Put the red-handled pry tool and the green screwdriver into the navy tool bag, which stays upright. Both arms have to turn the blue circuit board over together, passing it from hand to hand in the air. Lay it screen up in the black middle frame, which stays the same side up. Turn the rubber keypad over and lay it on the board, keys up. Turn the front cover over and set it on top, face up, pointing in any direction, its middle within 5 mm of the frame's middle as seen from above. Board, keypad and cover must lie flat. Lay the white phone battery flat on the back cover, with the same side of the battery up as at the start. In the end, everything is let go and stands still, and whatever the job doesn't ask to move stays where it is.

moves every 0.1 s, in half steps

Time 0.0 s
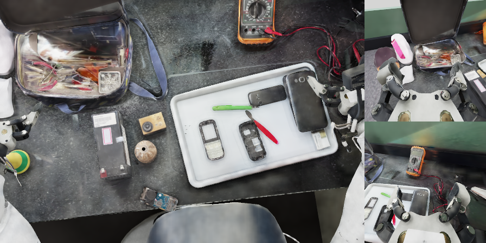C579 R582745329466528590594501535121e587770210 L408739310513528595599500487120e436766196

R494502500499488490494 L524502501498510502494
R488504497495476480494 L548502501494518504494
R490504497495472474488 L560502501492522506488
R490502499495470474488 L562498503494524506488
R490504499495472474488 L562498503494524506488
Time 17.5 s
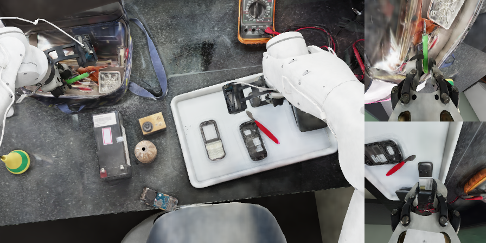C579 R552778319499600500476500597031e571658268 L428773324516598508539501408010e397689246

L494520498
L494518498
L496516498
L498512498
L498508498
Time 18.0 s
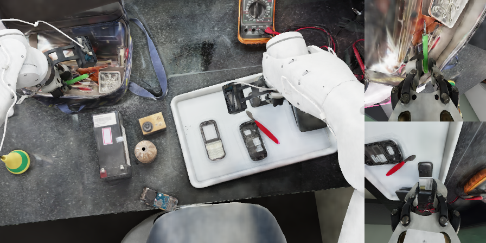C579 R552778319500600500475500597031e571658268 L427775324516598508539501408010e397691246

L498506498
L498504498
L498504496
L498506496
L498504496
L498504498
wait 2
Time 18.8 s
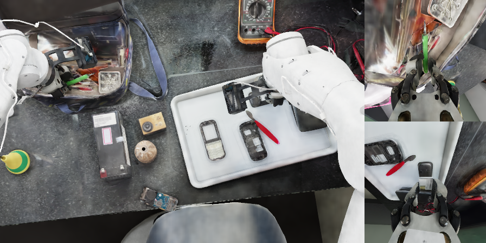C579 R552778319500600500475500597031e571658268 L427776323516599507539500408010e397691247

hold
hold
hold
R502518500 L500498500500500500514
R502536502500498500500 L500498500500500500508
R504540498 L500498500500500500513
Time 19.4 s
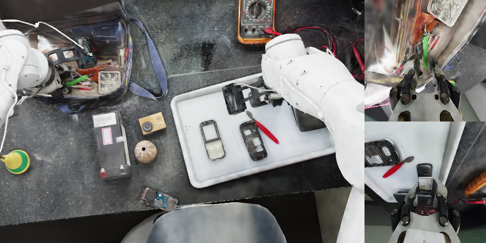C579 R552782320500600501475499597031e570660269 L427776323516599507539500408020e397691246

R502532498 L500498500500500500507
R502520500 L500468500500500500505
R502512500 L502440502
R502504500500500500514 L506422500502504500500
R500502500500500500506 L512422493502508502500
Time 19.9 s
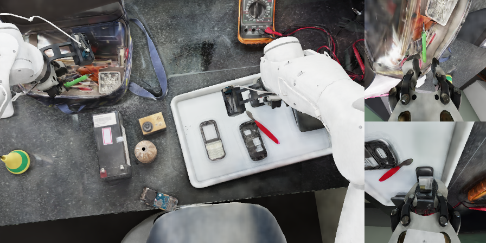C579 R552785320500600500474500597037e570662271 L427766322515599506538500407025e396686245

L515422491502510502500
R502500500500500500504 L523440479502512502528
R502500500500500500505 L530458468502512502528
R500478498 L540478458500514502519
R500456498500504502500 L540486456500514502500
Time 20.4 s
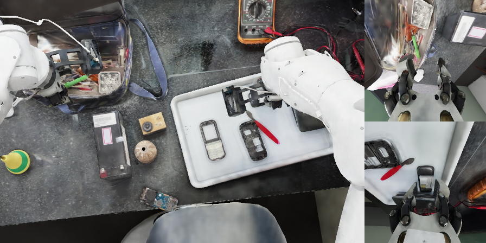C579 R552783319499600500475500597042e571661270 L434755315514599504528500404053e394681241

R500448498502520506494 L543494454502514502500
R502454494504534508494 L541496454502512504500
R507468480503538510488 L543496452500514504500
R508476470503538510489e534468470 L541496454500514502500
R510486460503538510492e538472472 L541498454500512502500
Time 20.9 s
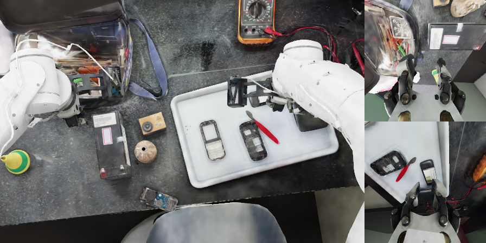C579 R552774316491600504505496600028e575652263 L443755303511599503518501402053e392679238

R504492458503538512500 L541498454502512504500
R508496454501536510500 L543496454502514504500
R510498456501538510500 L541496454502514502500
R508498456501538510500 L541496454500514502500e506478498
R506498456501538512500 L541496454500514502500e508474500
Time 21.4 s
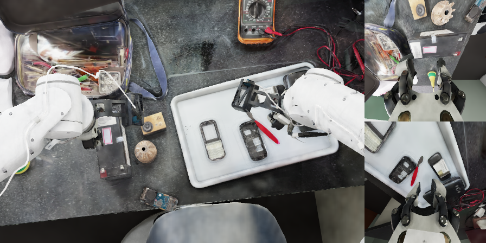C579 R554774306484598512539496592026e582647257 L453755291509600502507501400053e392677237

R506498456503538512500e546490472 L541498454502514504500
R506500456503538512500e550492473 L541498454502514504500
R504506454501538512500 L541498452500514504500
R504510456501538512500 L543498454500514504500
R504522460501530510500 L543498454502514504500
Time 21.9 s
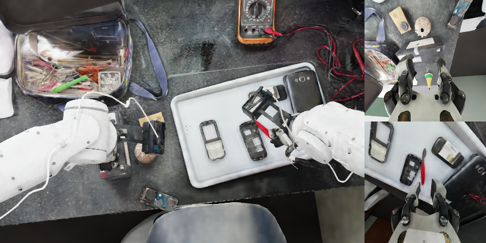C579 R555775296480596521568498573026e591646251 L463756280506600501497501400053e395673239

R502532462502524508500 L543498452502514502500
R501524474500514504500 L541496452500514502500
R499510484 L543498454500514504500e527470515
L543500454502514504500e533470518
L539502454502514504500
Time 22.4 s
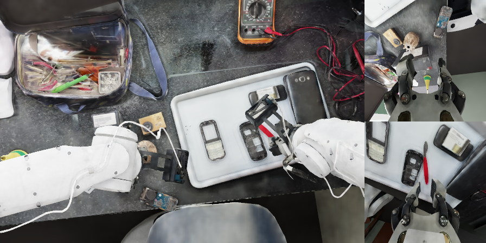C579 R556779292479595524574499567026e593647252 L473756268504600501486501401053e400669243

L537510454500514504500
L539516454500516502500
L536528458500516502500
L532538462500514504500
L526548467500514504500
